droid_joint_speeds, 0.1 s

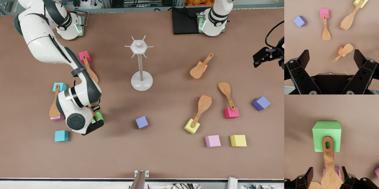R joints 16 55 10 -59 -9 91 -4, 625 -291 110, -34 -18 -92, 48 -88 -1, 61. L joints -2 -2 -3 -91 2 90 -6, 546 497 493, 0 3 -100, 1 -100 -3, 88. Camera 849 48 1079, -31 -3 -95, 0 100 -3

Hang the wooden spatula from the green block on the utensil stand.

[0.00, 0.02, 0.01, -0.03, -0.01, 0.06, -0.01, 0.33, 0.00, 0.00, 0.00, 0.00, 0.00, 0.00, 0.00, 0.01]
